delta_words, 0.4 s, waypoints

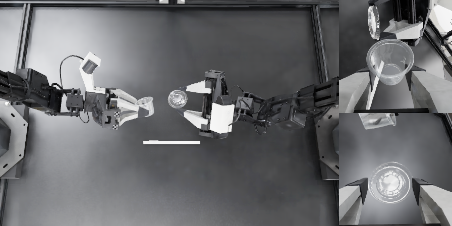R 33 725 246, -91 31 27, 6 -55 84, 46. L -62 709 211, 97 25 -1, 19 -75 -63, 31. Camera 812, 0 96 28, 100 0 0

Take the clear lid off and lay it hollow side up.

R left 12 down 50 tipnear 31 cw 9 tipright 3 close 2 L left 8 down 38 away 21 tipaway 33 cw 4 tipleft 12 close 3
